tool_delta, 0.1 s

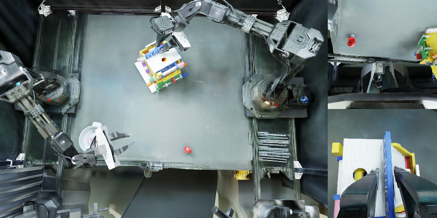R -11 824 389, -61 70 -38, -51 1 86, 18. L -121 888 54, 71 62 32, -39 -3 92, 22. Camera 1064, 1 98 19, 100 -1 0

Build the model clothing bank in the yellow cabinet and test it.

R502502499499500500504 L500500500500500500499
